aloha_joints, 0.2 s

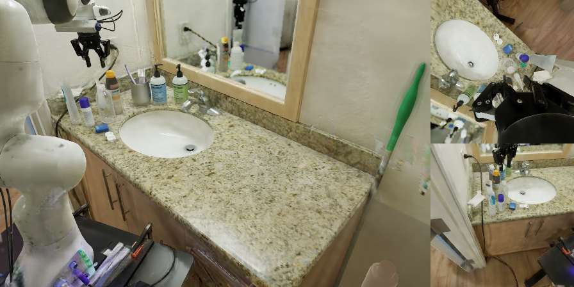R joints 14 17 16 -92 -6 109 15, 578 295 245, 1 -1 -100, -25 97 -1, 54. Camera -312 -538 650, 77 30 -56, 36 -93 0
[0.239, 0.293, 0.275, -1.612, -0.103, 1.908, 0.264, 0.61]

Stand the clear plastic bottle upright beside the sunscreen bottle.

[0.240, 0.311, 0.277, -1.585, -0.095, 1.886, 0.243, 0.62]
